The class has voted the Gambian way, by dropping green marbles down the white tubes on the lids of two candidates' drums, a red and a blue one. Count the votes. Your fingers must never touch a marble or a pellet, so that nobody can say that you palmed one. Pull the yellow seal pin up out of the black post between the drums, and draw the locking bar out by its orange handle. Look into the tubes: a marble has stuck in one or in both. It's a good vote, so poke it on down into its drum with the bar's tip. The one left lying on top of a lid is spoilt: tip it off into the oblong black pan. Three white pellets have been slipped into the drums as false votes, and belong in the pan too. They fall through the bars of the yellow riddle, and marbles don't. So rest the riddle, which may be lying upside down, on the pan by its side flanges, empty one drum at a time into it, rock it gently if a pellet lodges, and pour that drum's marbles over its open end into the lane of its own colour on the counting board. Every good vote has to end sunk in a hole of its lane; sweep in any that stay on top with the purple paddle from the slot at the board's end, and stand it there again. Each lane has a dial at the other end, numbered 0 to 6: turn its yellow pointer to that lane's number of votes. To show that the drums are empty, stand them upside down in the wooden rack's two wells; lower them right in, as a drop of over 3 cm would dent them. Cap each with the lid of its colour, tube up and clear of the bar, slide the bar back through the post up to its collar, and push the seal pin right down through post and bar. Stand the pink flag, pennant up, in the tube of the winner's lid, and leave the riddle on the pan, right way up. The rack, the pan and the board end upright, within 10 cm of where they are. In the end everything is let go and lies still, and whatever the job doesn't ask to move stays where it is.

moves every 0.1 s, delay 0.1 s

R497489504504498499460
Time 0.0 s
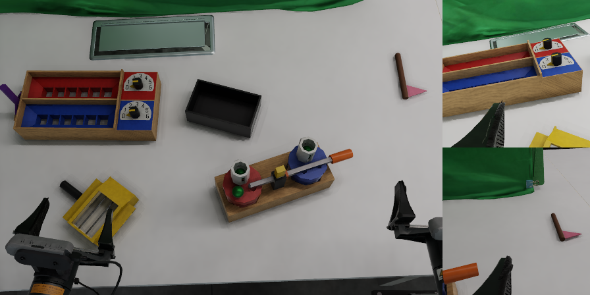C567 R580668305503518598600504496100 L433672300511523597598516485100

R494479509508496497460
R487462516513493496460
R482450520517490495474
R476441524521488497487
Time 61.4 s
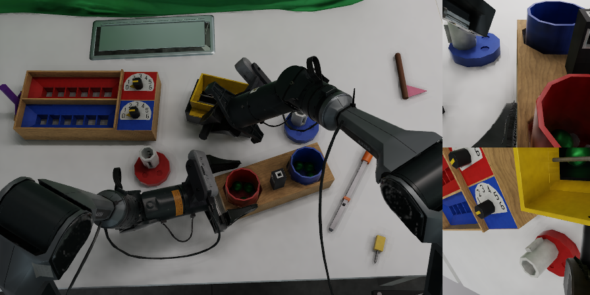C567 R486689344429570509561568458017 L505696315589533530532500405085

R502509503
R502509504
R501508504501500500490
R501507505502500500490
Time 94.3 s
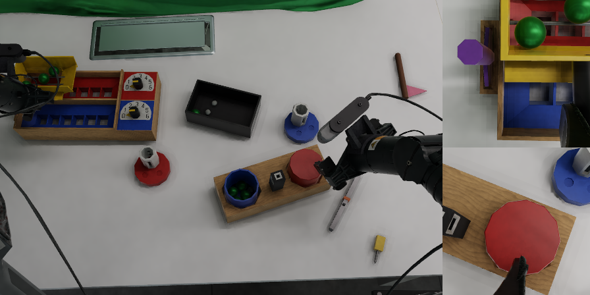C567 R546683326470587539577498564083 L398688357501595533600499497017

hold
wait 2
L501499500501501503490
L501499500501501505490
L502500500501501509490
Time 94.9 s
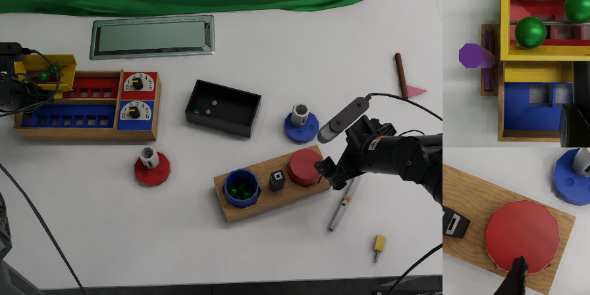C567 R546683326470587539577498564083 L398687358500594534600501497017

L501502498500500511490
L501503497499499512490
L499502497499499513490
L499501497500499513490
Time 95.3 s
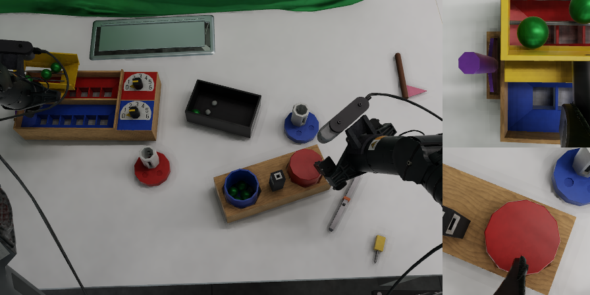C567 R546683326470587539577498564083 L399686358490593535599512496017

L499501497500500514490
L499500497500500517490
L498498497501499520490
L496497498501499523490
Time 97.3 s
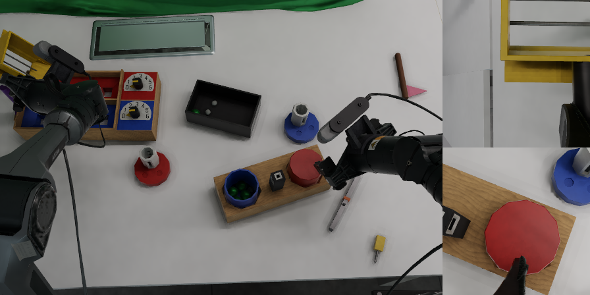C567 R546683326470587539577498564083 L393679359420547538550586498017

L497502497499499503490
hold
hold
hold
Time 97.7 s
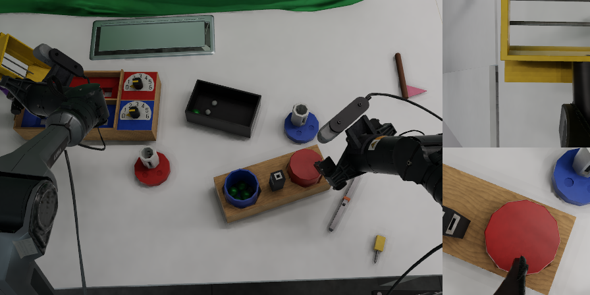C567 R546683326470587539577498564083 L392679358419545536548588497017

hold
L503491500500500499490
L506481499499500498490
L531480495497502490490
L554482491496503482490
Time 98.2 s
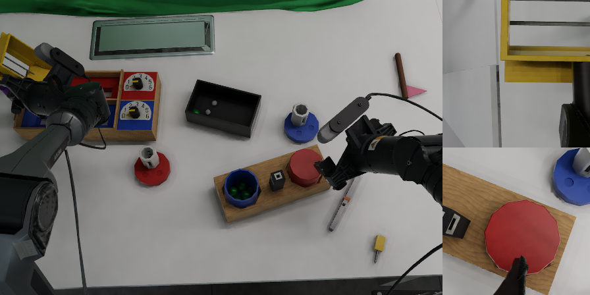C567 R546683326470587539577498564083 L394678357419547536548587495017

L574488488494504475490
L583493486492505472490
L586497485492505471490
L587499484492506471490
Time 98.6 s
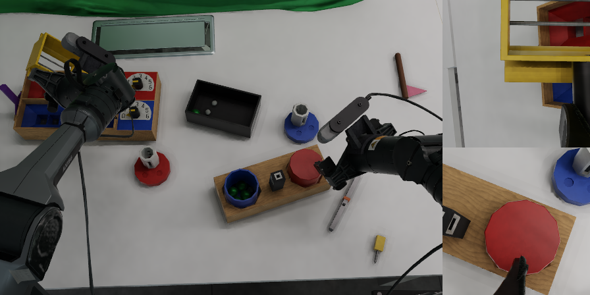C567 R546683326470587539577498564083 L417674355435567535568572488017

L588502485493507469490
L588503486495509468490
L589505487495508468490
L590506488494507469490
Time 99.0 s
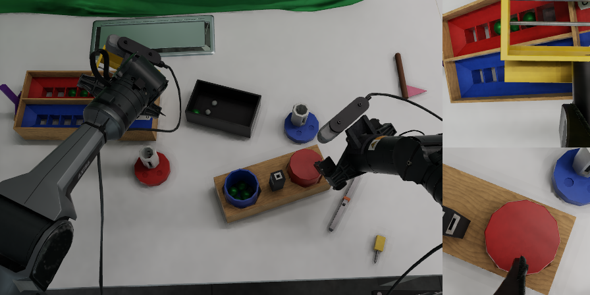C567 R546683326470587539577498564083 L445677350461587531586546479017

L591508489492506470490
L591513489491506472490
L580518491492505475490
L570520493494505477490
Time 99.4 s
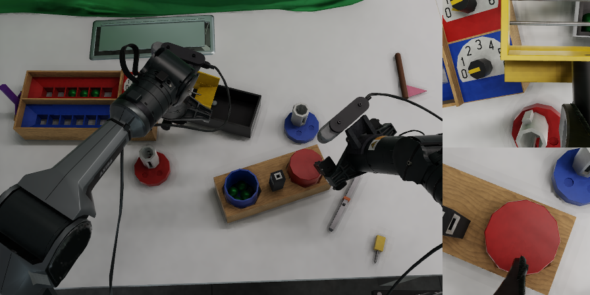C567 R546683326470587539577498564083 L472681345490597523595517472017

L547520499498504483490
L529518504501503489490
L516510505503502493490
L510504505503501495490
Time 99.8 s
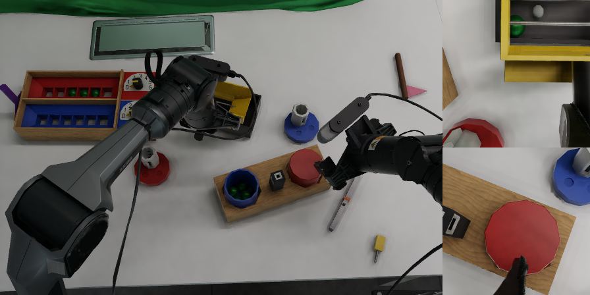C567 R546683326470587539577498564083 L485689344504598518595502470017

L509499505503501496490
L509497505503502496490
L509497505503501496490
L509497505503501496490
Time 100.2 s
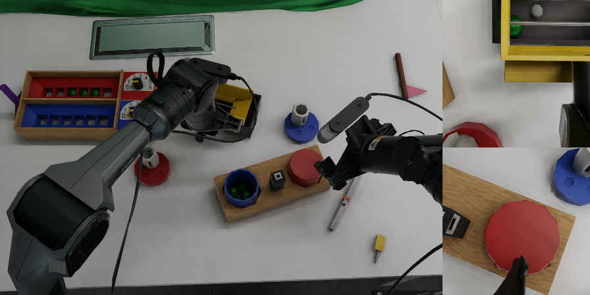C567 R546683326470587539577498564083 L485690344504598519595502470017

L507497504502501496490
L505498502501501497490
L503498501
hold
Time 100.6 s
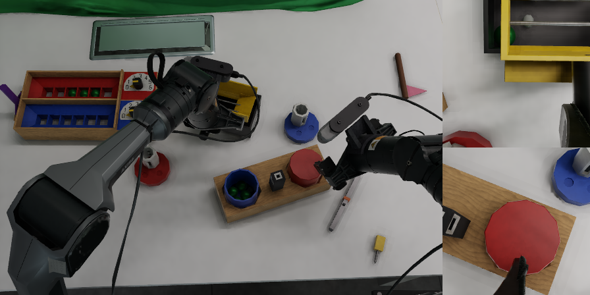C567 R546683326470587539577498564083 L487690345507598520595499469017

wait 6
L500503501
L500506501
L501508503
L500510503
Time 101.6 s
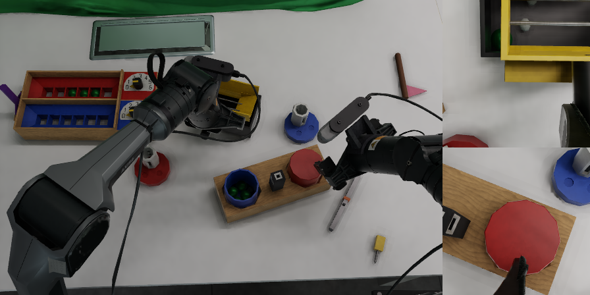C567 R546683326470587539577498564083 L488690345508597521595499469017

L500511503500500500490
L500511504501500500490
L499513502504500499490
L498516499506499499490
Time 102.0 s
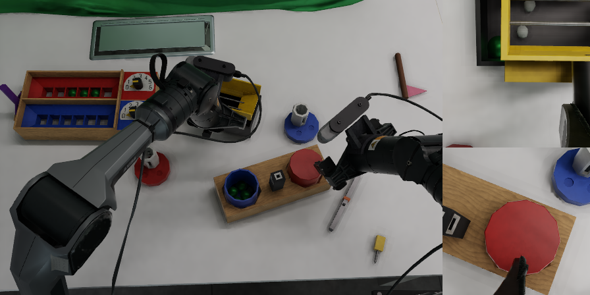C567 R546683326470587539577498564083 L489692346510597523595498468017

L497517498507499498490
L497512498508499498490
L498507498506500499490
L499504498503500500490
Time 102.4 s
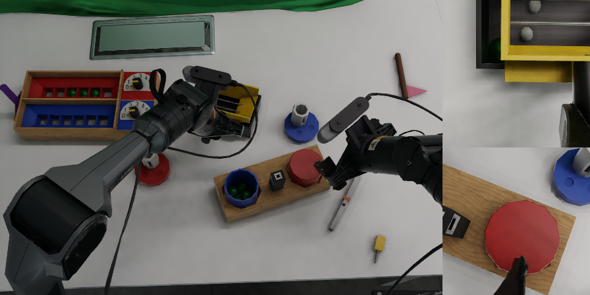C567 R546683326470587539577498564083 L488696346512595530595498469017

L499502498
L499501498
L498501498
L499501498
L499501498
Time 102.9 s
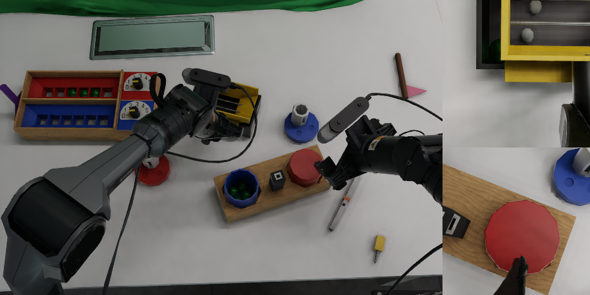C567 R546683326470587539577498564083 L488697346512594532595498469017

L499501498
hold
hold
hold
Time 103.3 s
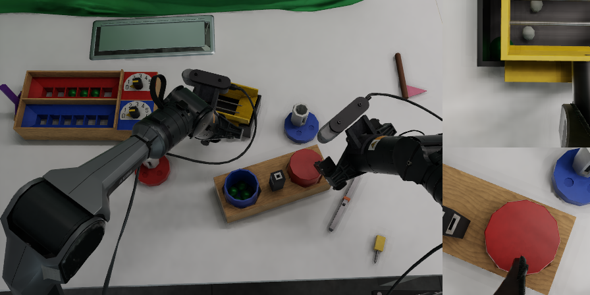C567 R546683326470587539577498564083 L488697346511594532595499469017

hold
L500501500500500500540
L500501500500500500540
L500501500500500500540
L500501500500500500538
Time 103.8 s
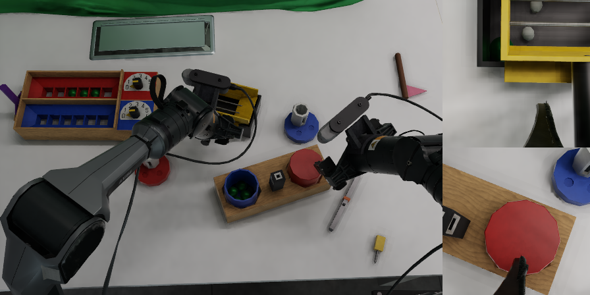C567 R546683326470587539577498564083 L488697346512594532595499469055

L498491496500500500524
L497481493500500500509
L498470481505503492500
L500464469510506483500
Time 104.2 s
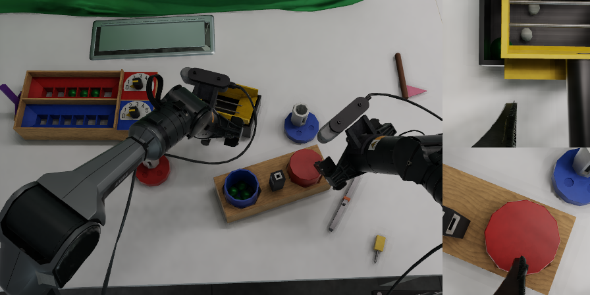C567 R546683326470587539577498564083 L487693345513593534595498469085

L504474461516509476500
L509484459521509473500
L511494459524508475500
L511496460526507477500
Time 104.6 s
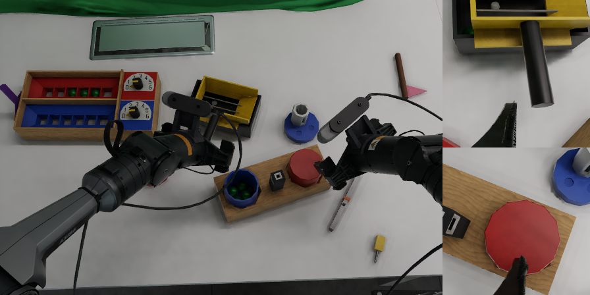C567 R546683326470587539577498564083 L488685331537580548589483458085

L511497460527508481500
L508497461529507486500
L508499464531507492500
L508501467532507496500
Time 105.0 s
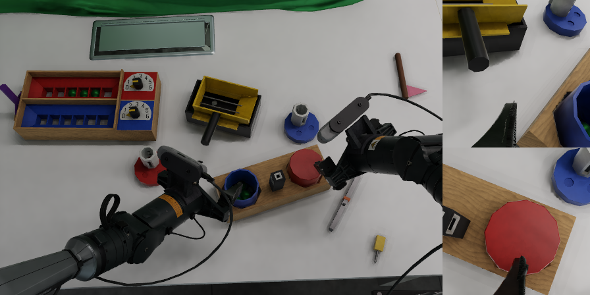C567 R546683326470587539577498564083 L493686315557554562580481443085

L511506483526506499500
L512511496519504501500
L509509503510501501500
L505505502505501501500
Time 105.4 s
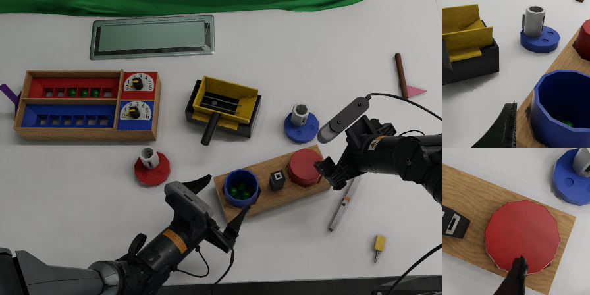C567 R546683326470587539577498564083 L497688309562535570575498434085

L502503501
L501503501
L500504501
L500504501
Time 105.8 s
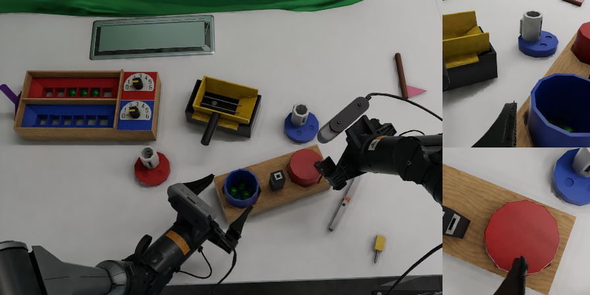C567 R546683326470587539577498564083 L498688309563533570575499434085

L500503501
hold
hold
hold
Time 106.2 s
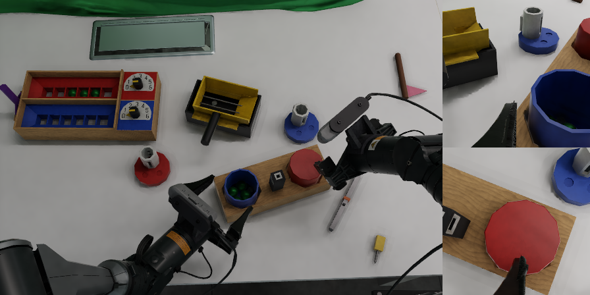C567 R546683326470587539577498564083 L498689309563534570575500433085

hold
L505504505
L510509509
L514511512
L514511514
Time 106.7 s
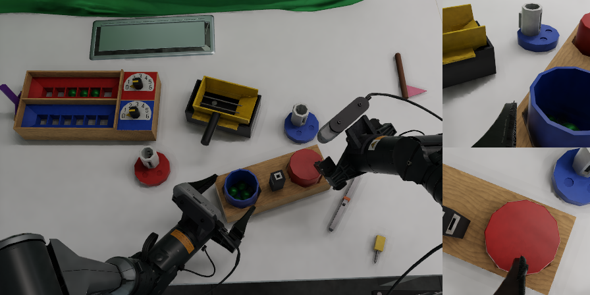C567 R546683326470587539577498564083 L499691311563535570574501433085

L513510514
L512510514
L508505509
L504501505
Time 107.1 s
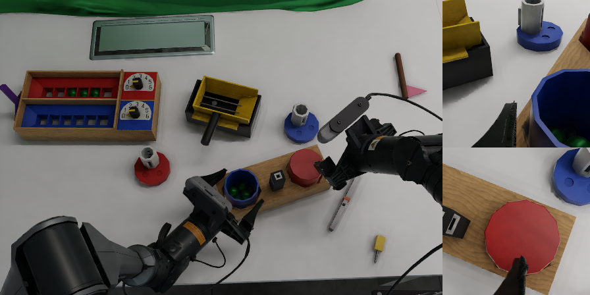C567 R546683326470587539577498564083 L503696315563535570574502433085

L501499503
L500499502
L500498502
L501498502
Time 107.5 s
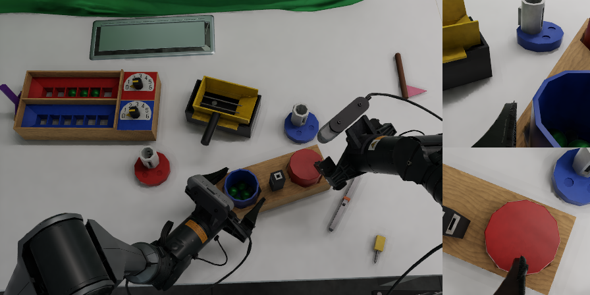C567 R546683326470587539577498564083 L504696315563534570574501433085

L500499501
hold
hold
hold
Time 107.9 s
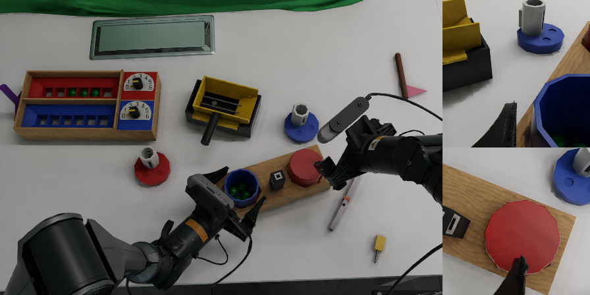C567 R546683326470587539577498564083 L504696316563534570574500433085

L500500500500500500466
L500500500500500500466
L500500500500500500481
L500500500500500500489
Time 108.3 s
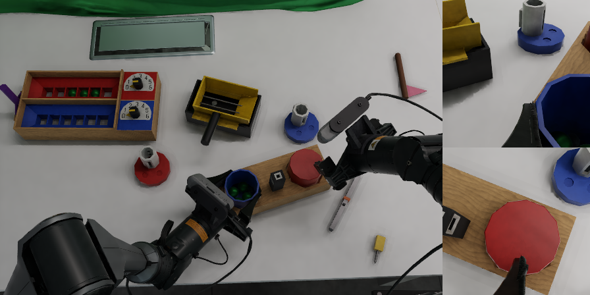C567 R546683326470587539577498564083 L504696316563534570574500433064

L500493500500500500489
L500486500500500500489
L500479500
L500473500
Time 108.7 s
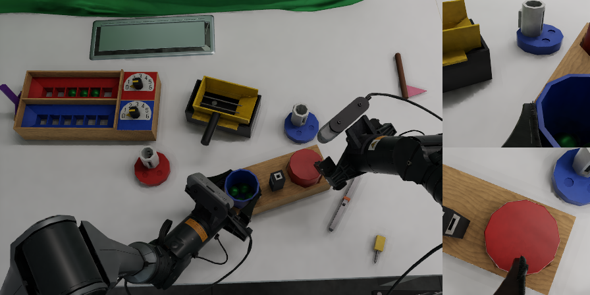C567 R546683326470587539577498564083 L504694316563535570574500433064

L500471501
L500470501
L499468503499499499490
L498467505497498498490
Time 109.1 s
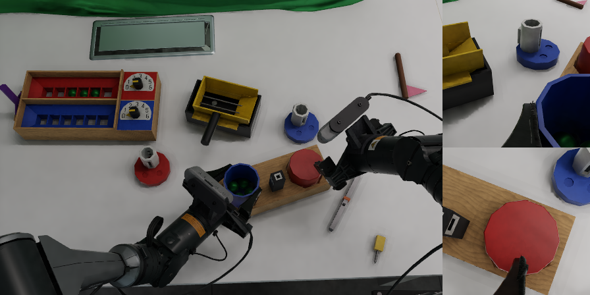C567 R546683326470587539577498564083 L504686316563535569574500433064

L491470514488494493490
L484474523480490488490
L479480532472484484490
L479483535468482484490
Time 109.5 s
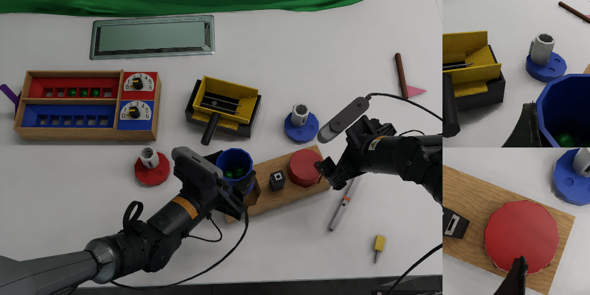C567 R546683326470587539577498564083 L500678321560540569579484441064

L482485537467480486490
L485487537467479488490
L495490530472483492490
L498494525478484495490
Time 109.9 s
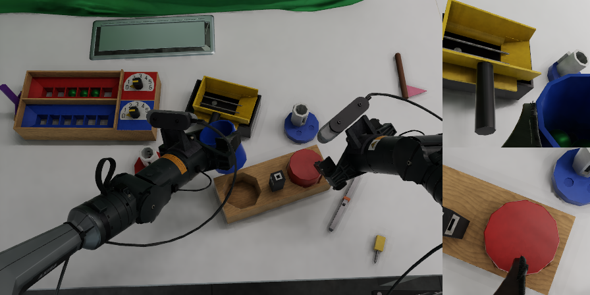C567 R546683326470587539577498564083 L493674334552555565584454472064

L501497528476480498490
L507498537476473501490
L512497543476467503490
L517498541482464504490
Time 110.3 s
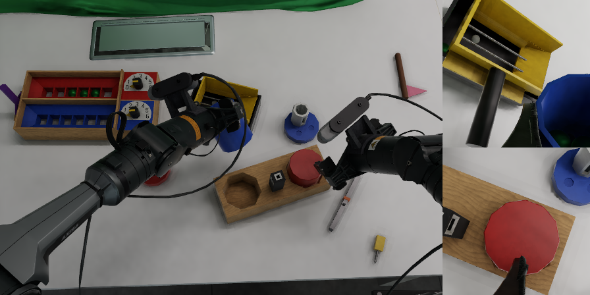C567 R546683326470587539577498564083 L494673345539571559585448507064

L523500535487465504490
L520500524493471503490
L514499517497477502490
L506497507499487502490
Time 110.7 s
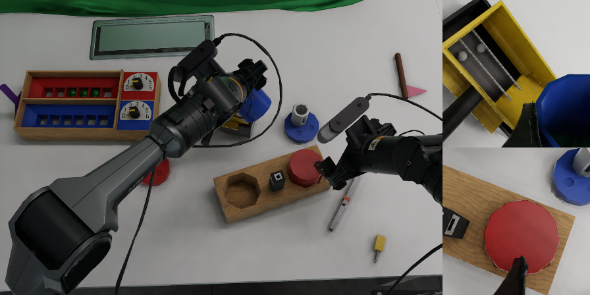C567 R546683326470587539577498564083 L501674357515580558577454545064

L502496502500494502490
L500495499
L500495499
L501495498
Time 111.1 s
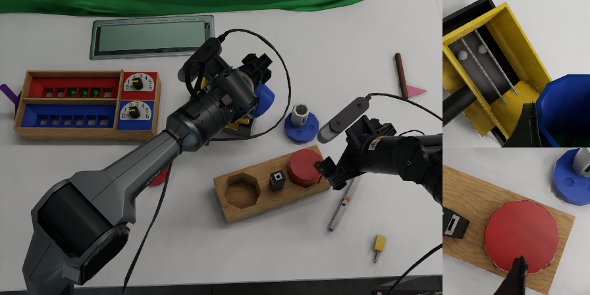C567 R546683326470587539577498564083 L502675359509581558573455551064

L501495498
L501495498
L500496499
L500497500
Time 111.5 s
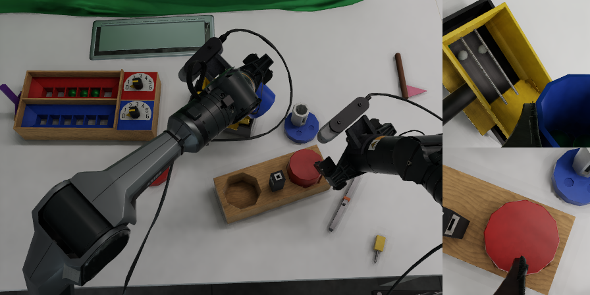C567 R546683326470587539577498564083 L502674358508581558574456551064

L500498500
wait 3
L500504501497497496490
L499510502494495492490
L499518504489491486490
L498526507485488482490
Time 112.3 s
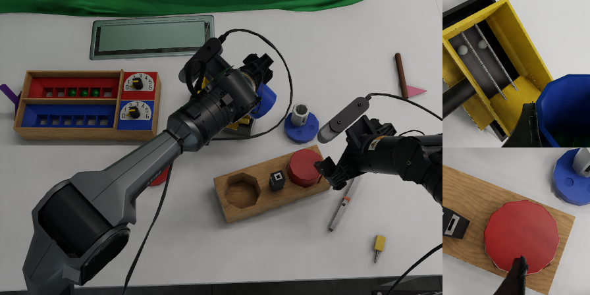C567 R546683326470587539577498564083 L502675358510582556571454554064

L498530508482487479490
L500530507482487477490
L500525507482488476490
L500522506483488477490
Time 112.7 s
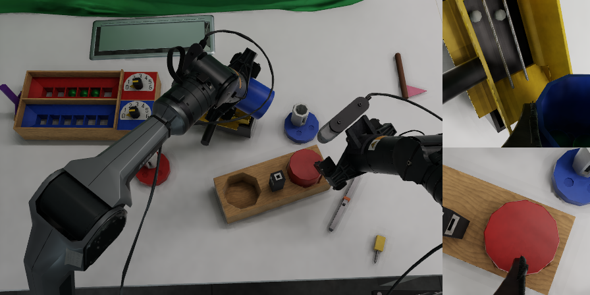C567 R546683326470587539577498564083 L501683360522587544551452571064

L499516505485490479490
L498511504487491481490
L498507504489492483490
L498505505489492483490
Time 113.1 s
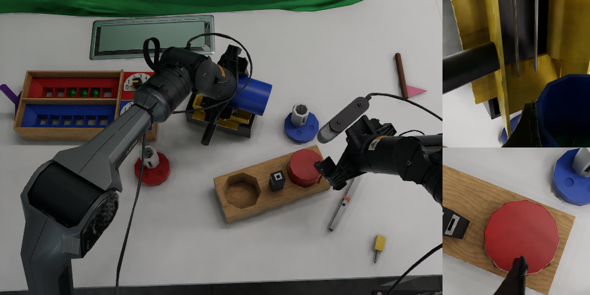C567 R546683326470587539577498564083 L501686360537587533531454583064

L497505505490493483490
L496505505490493483490
L495505505490493482490
L494504505490493482490
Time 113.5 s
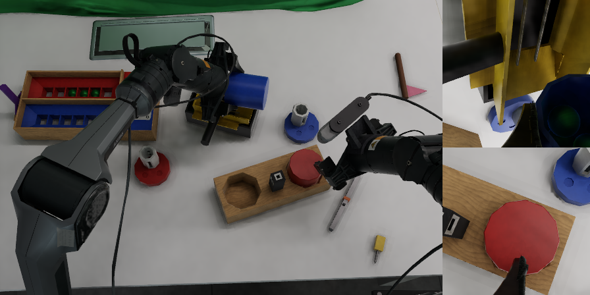C567 R546683326470587539577498564083 L500686361550582528518458589064

L494504505490493482490
L494505504490493482490
L493505502489493480490
L493506501488494478490
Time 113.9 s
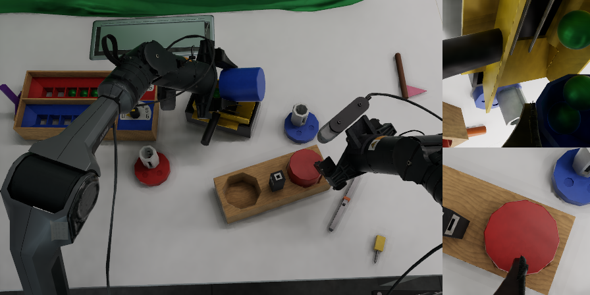C567 R546683326470587539577498564083 L499685363564572526503463593064

L492506501489494476490
L492506500489494474490
L492506500490494473490
L493505500491494472490
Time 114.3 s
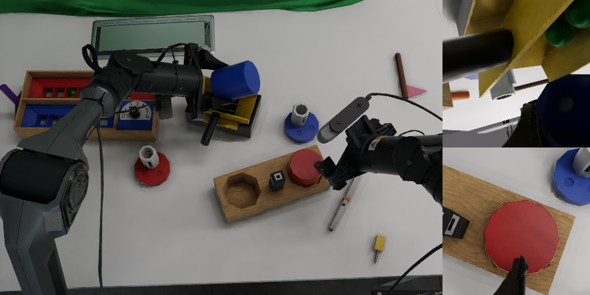C567 R546683326470587539577498564083 L496686363579556525489473596064

L494504500493495476490
L494503500494496479490
L496502500496497486490
L497502500497498492490
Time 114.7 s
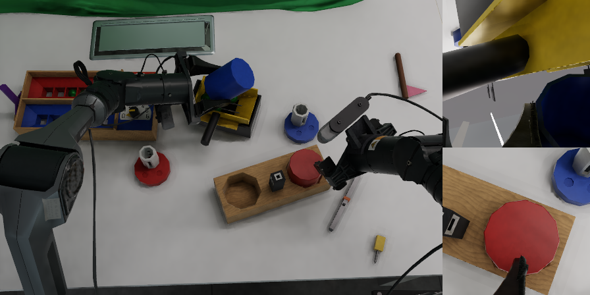C567 R546683326470587539577498564083 L495686363589538527479481596064

L498502500497499495490
L498503500497499496490
L497503500497499497490
L497503501497499497490
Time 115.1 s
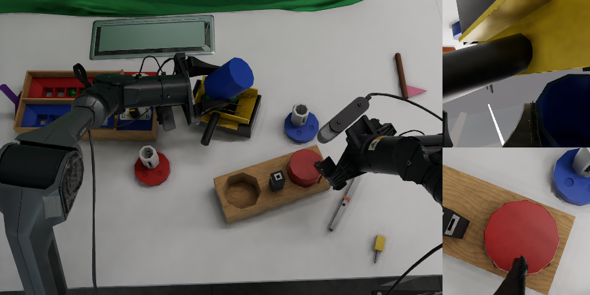C567 R546683326470587539577498564083 L495686363590535527478482596064

L498502500498499498490
L499502500
hold
hold
